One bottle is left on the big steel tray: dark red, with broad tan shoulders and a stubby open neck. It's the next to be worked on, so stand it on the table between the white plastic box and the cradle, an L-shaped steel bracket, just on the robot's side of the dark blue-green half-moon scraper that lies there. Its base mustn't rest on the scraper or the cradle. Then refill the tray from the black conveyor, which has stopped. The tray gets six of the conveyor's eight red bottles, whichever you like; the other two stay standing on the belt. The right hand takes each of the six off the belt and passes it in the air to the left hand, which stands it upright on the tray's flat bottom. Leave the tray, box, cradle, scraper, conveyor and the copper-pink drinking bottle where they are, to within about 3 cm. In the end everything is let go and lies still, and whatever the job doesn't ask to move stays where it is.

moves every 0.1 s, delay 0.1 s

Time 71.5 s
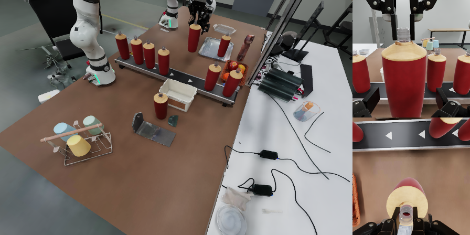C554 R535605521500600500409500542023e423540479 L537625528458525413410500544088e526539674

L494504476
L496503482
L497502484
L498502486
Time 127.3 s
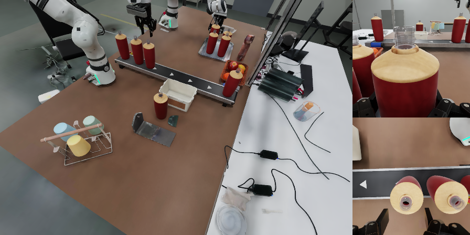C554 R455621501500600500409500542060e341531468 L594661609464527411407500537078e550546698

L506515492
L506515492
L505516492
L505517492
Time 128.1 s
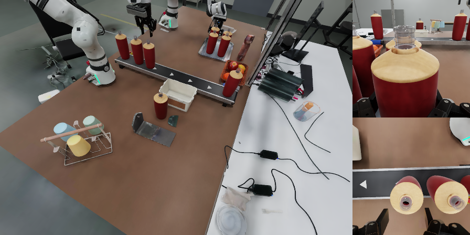C554 R455621501500600500409500542060e341531468 L594666609464527411407500538078e553549697

L504507492
L503507494
L502506496
L502503498
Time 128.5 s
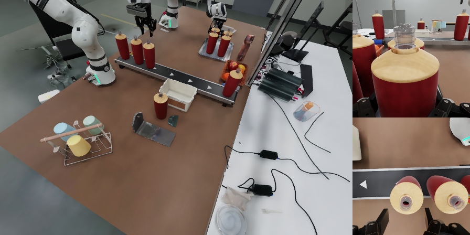C554 R455621501500600500409500542060e341531468 L595667607465526410407500537078e554550696

hold
hold
hold
hold
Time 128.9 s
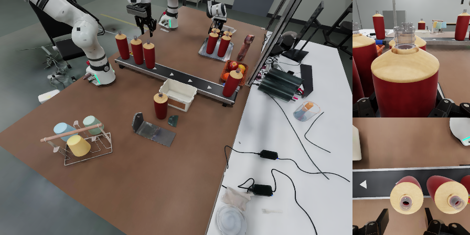C554 R455621501500600500409500542060e341531468 L595667607465526410407500536078e555551696

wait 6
L499500502500499500514
L499500502500499500511
L499500502500499500511
L499501502500499500506
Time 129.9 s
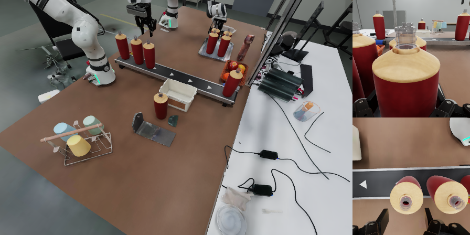C554 R455621501500600500409500542060e341531468 L595667607465526410407500536085e555551696

L498501502
L498501502
L498501502
L498501502
L499500502
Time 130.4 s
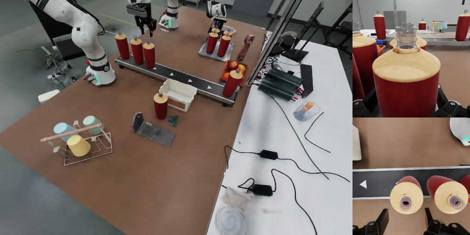C554 R455621501500600500409500542060e341531468 L595667607465526410407500536088e555551696

hold
hold
R501509499 L503490508
R502518499 L506481517
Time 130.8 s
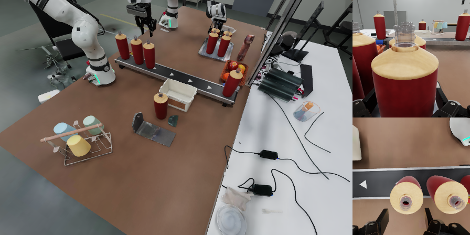C554 R455621501500600500409500542060e341531468 L595668607466526410406500535088e554551697

R502528498 L507468521
R501535498 L505458523
R501532499 L500462519501502502500
R502523500 L496459512502503502500
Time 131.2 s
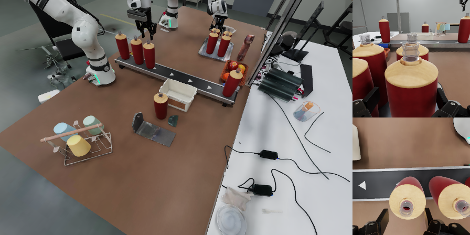C554 R456628500502600500409502542060e342530469 L599660611469525408406502533088e551547699

R502513501 L493457506502504503500
R502506502 L491464503502504503500
R502503502 L490463502503504502500
R502502502 L489465502503504502500
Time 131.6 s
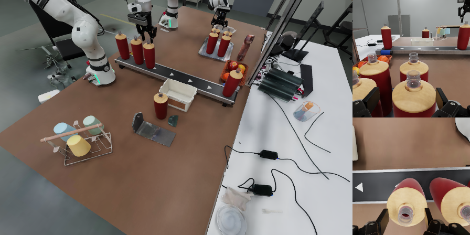C554 R455631500501600500409501542060e343530469 L600647613469524408405502532088e544540701

R502502502 L489467501503504502500
R502502502 L490476501503504503500
R502502501 L490480500503504503500
R503501501 L490484500503504503500
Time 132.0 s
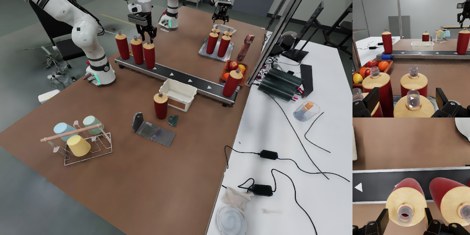C554 R455632500501600500409501543060e343530469 L599637612469525408405503532088e538536702

R503500500 L491486499502504502500
R502498500 L491487500503504502500
R502498500 L492489500503504502500
R501498499 L492489500503504503500
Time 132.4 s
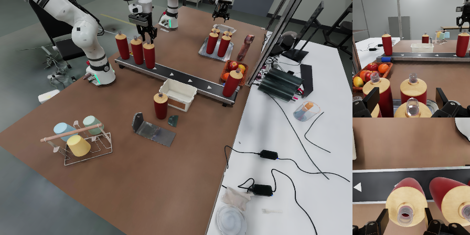C554 R456632500500600500409500542060e345529469 L599633612469524408405503532088e535534703

L492490500503504503500
L492491500503504503500
L492492500503504502500
L492495500503504502500
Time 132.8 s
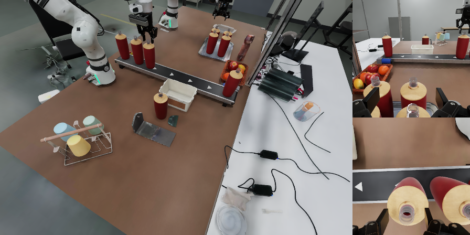C554 R456632500501600500410500543060e345529469 L599630612469524408405502532088e533533703

L493497501503504502500
L493499501503504502500
L493500501503504503500
L493501501503504503500
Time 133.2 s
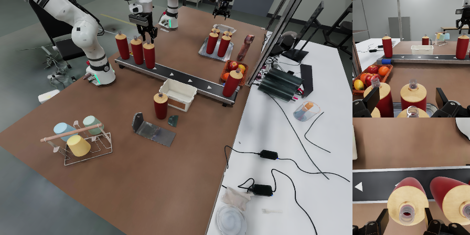C554 R456632500501600500409500543060e345529469 L598629612469524408405503532088e532533703

L493501501503504502500
L496500500502503502500
L499499499
L501499499
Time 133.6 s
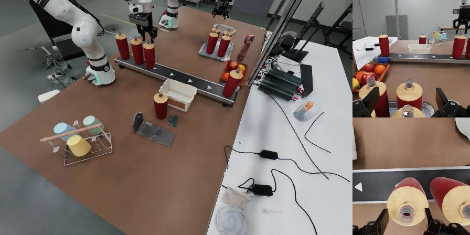C554 R456632500500600500409500542060e345529469 L596629612467526409406500535088e532532703

L502499498
L502500498
L502500499
L502501500
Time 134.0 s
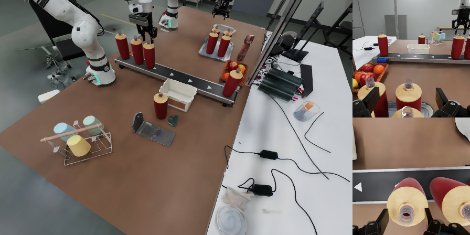C554 R456632500500600500409500542060e345529469 L596629612466526410406499535088e532532703

L501502500
L501502500
L501502500
L501502500
R500499500500500500460 L501502500
R500499500500500500460 L501502500
R500499500500500500460 L501502500
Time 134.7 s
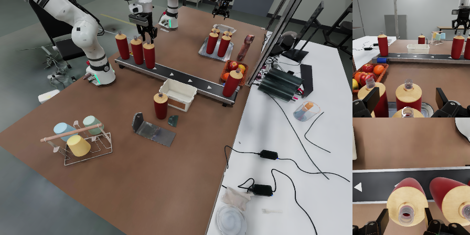C554 R456632500500600500409500542052e345529469 L596629612466526410407499535088e532532703

R500499500500500500460
R500500500500500500471
R500500500500500500477
R500500500500500500477
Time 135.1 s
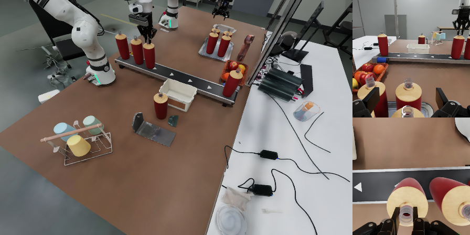C554 R456632500500600500409500542024e345529469 L597629612466526410406499535088e532533703

R500500500500500500477
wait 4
R508487502
R516475504
R518472505
R527466507
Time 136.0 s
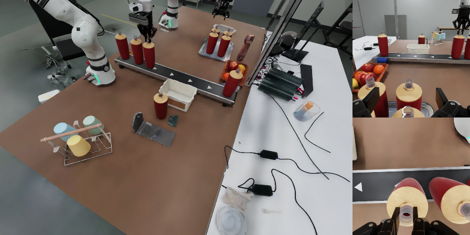C554 R457630500499600500409499542024e345529470 L597629612466526410407499535088e533533703

R533464508
R537464509
R544467510 L494499492
R549471510 L488499483500501499500
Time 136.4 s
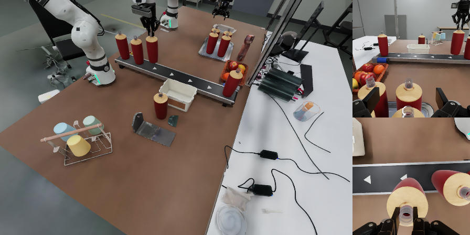C554 R463620503500600502410499543024e349528470 L597629612465526410407499536088e533533703

R550476509 L483499477
R553482509 L479499471
R556486509497500500490 L479498468500499499500
R555489508497500500490 L478498468
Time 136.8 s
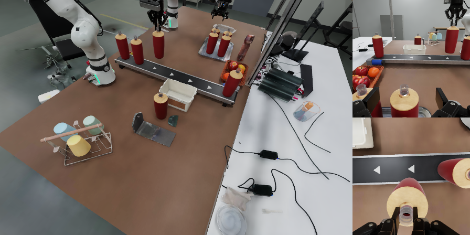C554 R475613507500600503409499542024e360525472 L592629605462526411408499539088e532533701

R556490509497500500490 L476498469
R557490509496501500490 L475498470500497500500
R556490510496501500490 L475498472501497500500
R557490511497502500490 L475497472501497499500
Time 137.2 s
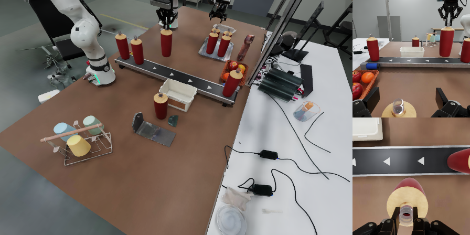C554 R488611510499600503409498541024e374524474 L585629595460525412409499541088e531533698

R558491511497502500490 L475496472501497499500
R556491510497502499490 L475496473501496499500
R557491510496503499490 L475496473501496499500
R557491511496503499490 L474496473501497499500
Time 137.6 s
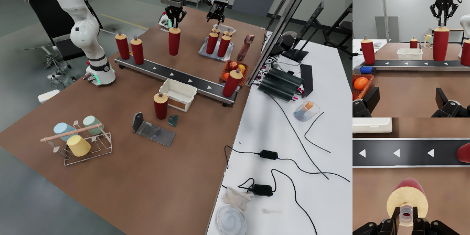C554 R502610513499600503408498540024e389525476 L578629585459524412409499542088e529533696

R556491512497503499490 L475496474501497499500
R557492513497503499490 L475496474501497499500
R558492513497503499490 L476496473502497499500
R557493512497503499490 L477497474502497499500
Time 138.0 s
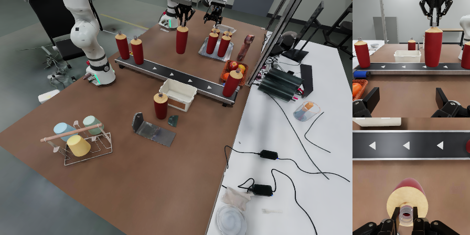C554 R515608516499600503408498540024e402529477 L570628576458524413410499543088e528532693

R556493513497503499490 L475496470501497499500
R555493513497503499490 L475495467501497499500
R546494512496503498490 L480495471501497499500
R533496510496503498490 L480496469501497499500
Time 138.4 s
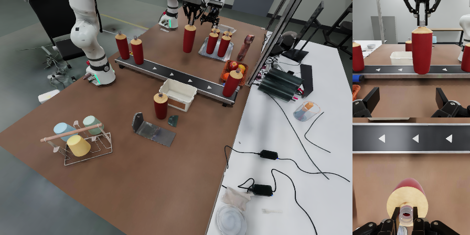C554 R529606519498600503408497540024e415535479 L562628567457525413410499544088e526532690

R521497508496503498490 L480496467501497500500
R512497505496503498490 L483498470501497500500
R508496503496503498490 L482499466501497500500
R507496502496503498490 L482501463501496501500
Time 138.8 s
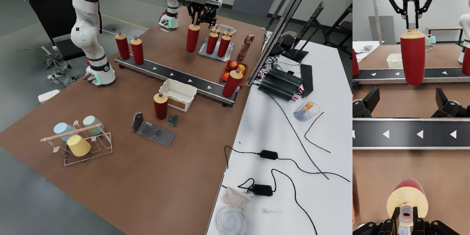C554 R534606520498600503408496540024e421539480 L554626558456526414411501545088e524532688

R507497502496503498490 L486501466501496501500
R506499503497503498490 L485502463501496501500
R505501503 L484501461501496501500
R504502501 L487501465501496502500
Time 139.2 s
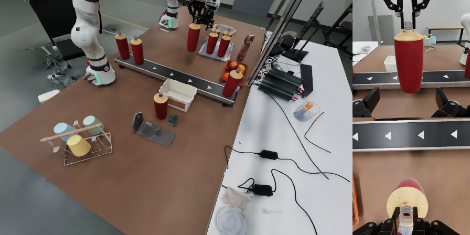C554 R535605521499600501409499542024e422539481 L548626549457526414411501545088e524534684

R503502498 L486501462500496502500
R502500497 L486501460500496502500
R500499497 L489501464501496501500
R500499498 L488501461501496501500
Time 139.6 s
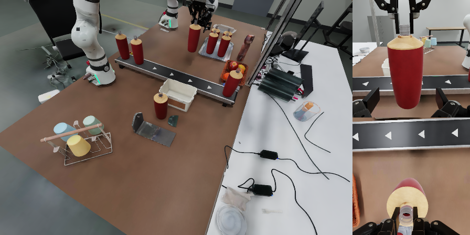C554 R535606521499600500410499543024e423540481 L542626538457526414411501545088e525536680

L488500460501496501500
L492500467501496502500
L493500469501496502500
L496500473501496503500
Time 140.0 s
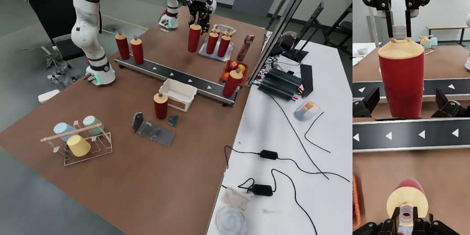C554 R536606521499600500410500543024e423540481 L537626529457526414411502545088e527540674

L497499475501496503500
L499499481501496503500
L499499483501496502500
L499499485501496502500
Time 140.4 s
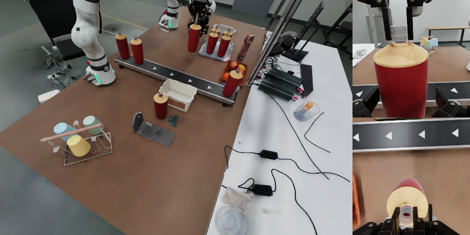C554 R536606521499600500410500543024e423540481 L535627523456526414411502546088e528542671

L499498486501496502500
L498498486501496502500
L499498487502496502500
L498498487502496503500
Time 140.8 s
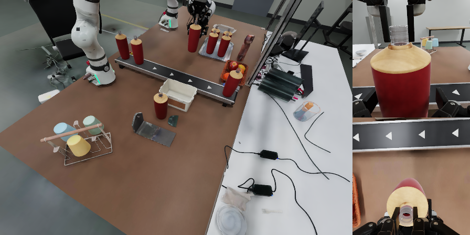C554 R536606521499600500410500543024e423540481 L534627520457526414411502546088e528544669

L498498487502496503500
L499498490501496503500
L500499493501496502500
L502499495501496502500
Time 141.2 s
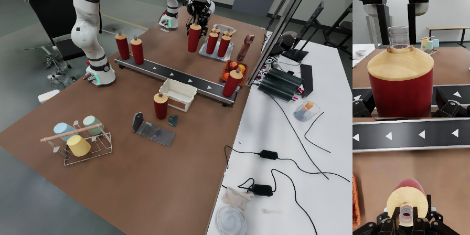C554 R536605521499600500410500543024e423540481 L533627517457526414411502545088e528545668

L502498496501496502500
L502498496501496502500
L502498497501496502500
L502498497501497502500
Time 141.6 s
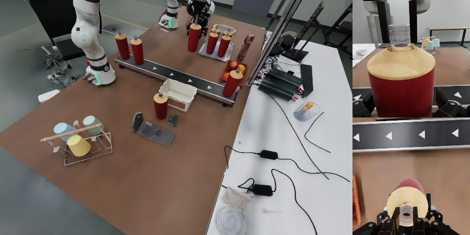C554 R536605521500600500410500543024e423540481 L533627517458526413410501544088e528545667

L502498499
L503499500
L503499501
L502500501
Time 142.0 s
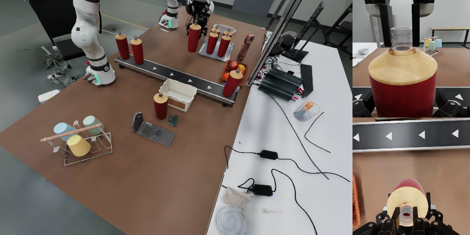C554 R535605521499600500410500543024e422540481 L533626516459526413409500542088e528545667

hold
hold
hold
hold
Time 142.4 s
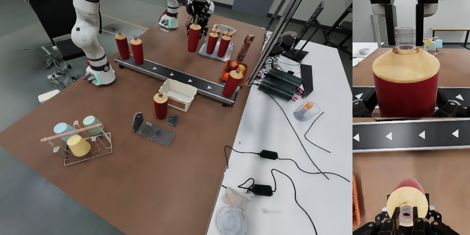C554 R535605521500600500410500543024e422540481 L534627516459526412409500542088e528545667

hold
L499499500500500500460
L500500500500500500460
L500500500500500500460
L499500500500500500460
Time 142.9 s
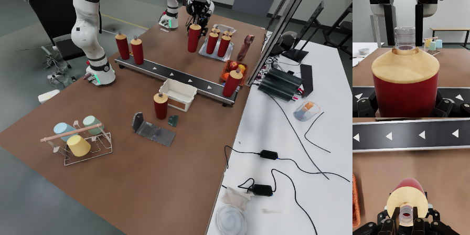C554 R535605521500600500410500543024e422540481 L533627516459526412409499542078e528545667

L499500500500500500460
L499500500500500500460
L499500500
L499500500
L499500500
L499500500
L499500500
L499500500
L499500500
L499500501
R500500501500500500536 L500500501
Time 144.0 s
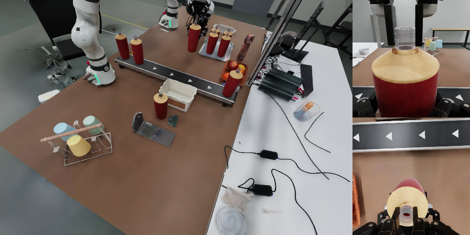C554 R535605521500600500410500543024e422540481 L533627516459526412409499542078e528545667

R500500501500500500536 L499500501
R500500501500500500536 L500500501
R499501500500500500529 L500498500
R499504499499500501516 L500494499
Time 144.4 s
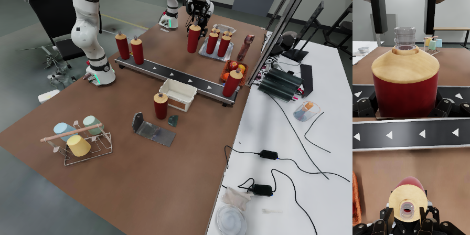C554 R536604521501600501410500543050e422540481 L533628517459526413409498542078e529545667

R499507499 L501491499
R499508498 L501490499
R500507499 L501491499
R500505499 L501492499
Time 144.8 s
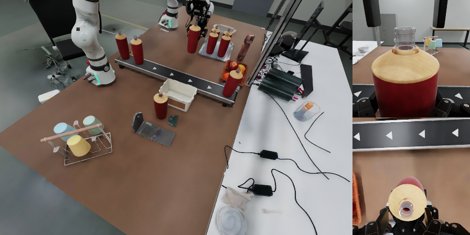C554 R535604521500600501409500542060e422539481 L533628516459526413409498542078e529546667

R501503499 L500494500
R501502499 L500497501
hold
R501499499
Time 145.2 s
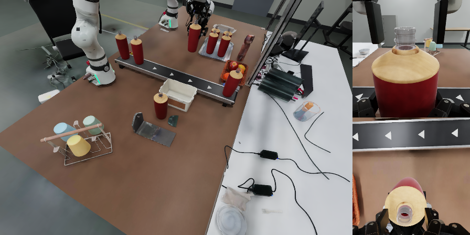C554 R535606521499600500409499542060e422540481 L534626516459526412409500542078e528545668

R495495490 L507502514
R489492482 L515501527
R488491481 L516501529
R476492480 L525496533
R465495482 L531493533500500499490
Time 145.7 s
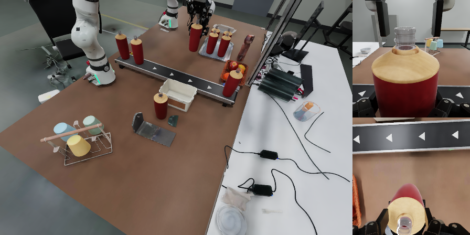C554 R535605518500600500410500543060e420539481 L537626520460526412409499541078e528544670

R458497484 L534491533
R454500489 L537491531
R452503493 L537492530501502500490
R453505495503499499500 L537492527
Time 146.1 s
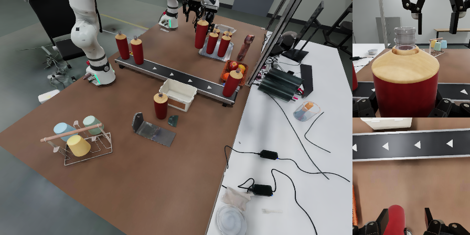C554 R526604515498600498410499543060e413534479 L549623527463525411408501539078e529541674

R453507496503498498500 L537493526502502501490
R453507496502498498500 L538493525503502501490
R454507496502498498500 L538492523503502501490
R453506497502497498500 L539491521502501501490
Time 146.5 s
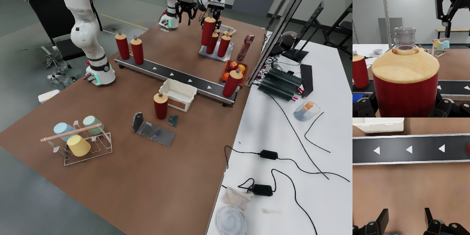C554 R514606514498600498409499542060e402529477 L561620533463525410408501538078e531540678

R453506498502497498500 L541490520
R454506499502496498500 L540491519
R454507500502496498500 L541491519502502501490
R454507500502496498500 L543491519502502501490
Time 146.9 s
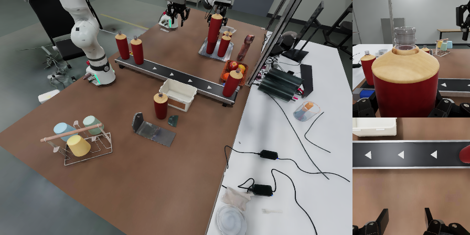C554 R503608513498600498408499539060e391525476 L574616539464525410407502537078e533540680

R455507500502496498500 L542493518502502502490
R455506500502496498500 L543494519502502502490
R455506501502496497500 L544496518502501502490
R456506501502496497500 L544498517502501502490
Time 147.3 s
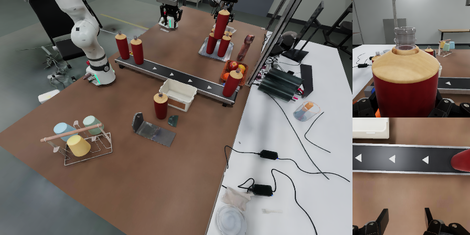C554 R491610513497600498407498536060e381524475 L586611545465525410407502536078e535540683

R456506501502496497500 L542500521502502502490
R455507500502496497500 L541502525503502502490
R456507500502496497500 L539503527503502502490
R456507500502496497500 L536505533502502502490
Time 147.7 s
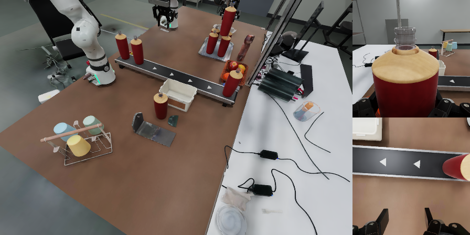C554 R480612513497600498406498533060e370524474 L598608551466525409407502535078e538541685

R456507500502496497500 L531506537502502502490
R458506501502496497500 L527508539502502502490
R458506501502496496500 L524509542503501502490
R457507500502496496500 L520509545503501502490
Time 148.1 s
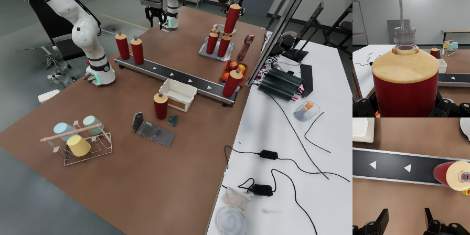C554 R469614512497600498404497529060e360525472 L608607562467524409406502535078e540541688

R458507500502496496500 L517509547503502501490
R457507499502496496500 L514508550503502501490
R457507499502496496500 L512508552503502501490
R457507499502496497500 L510508552503502501490
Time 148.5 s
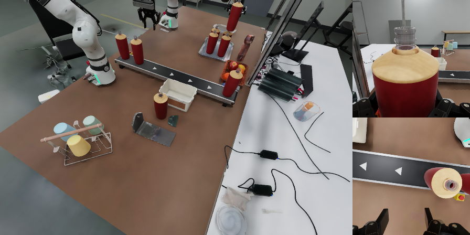C554 R458616512497600499403498526060e349528469 L615607573467523409406501534078e542541692

R457507499501497497500 L509509553503502500490
R456507498501497497500e448526491 L508509553503502500490
R456507498501497498500e449528491 L508509552503502500490
R456507497501498498500 L508509553503502500490
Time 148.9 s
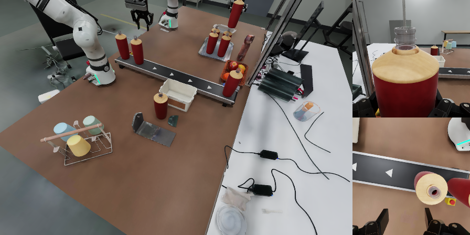C554 R447619513498600499403498523060e339532466 L620607587467524408406501534078e543540696

R457507497501499497500 L508509553503502500490
R459507497501500497500 L508509552503502501490
R470505497501500497500 L508509552503502501490
R480503497501501497500 L509509553503503501490
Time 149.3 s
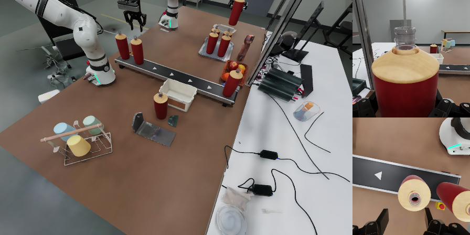C554 R436620512498600499402498520060e329537463 L625607601468524408406501534078e543540700

R489502498501502497500 L509509551503503501490
R493502500 L510516550503503500490
R494502501 L512522548502503500490
R495502501 L512527543502503501490
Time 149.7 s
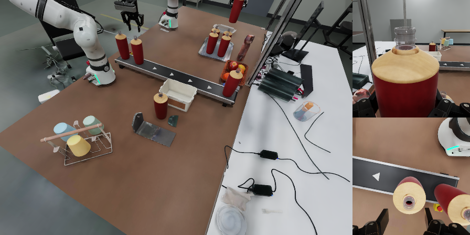C554 R433621512499600499402499520060e325541461 L629608615468525409406501533078e544540704

R496501500 L509540532502503501490
R497500499 L506551521502503502490
R499499498 L503556513502504502490
L500559506502504502490
